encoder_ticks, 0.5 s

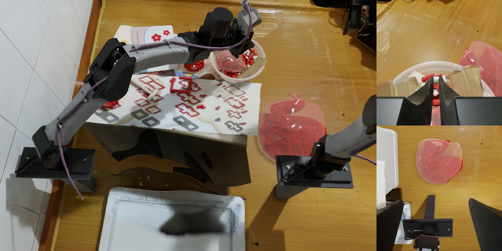R joints -10 86 111 -86 -5 -9, 281 -442 305, 48 -1 -88, 0 -100 1, 87. L joints -56 148 125 6 8 3, 387 -203 114, 42 -86 -28, -90 -44 -1, 6. Camera -252 -9 868, 41 1 -91, 3 -100 1
1931,3025,3306,1068,1995,1941,87,1414,3729,3471,2120,2139,2083,6

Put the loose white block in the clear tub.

1931,3025,3306,1068,1995,1941,87,1411,3760,3469,2118,2132,2074,0
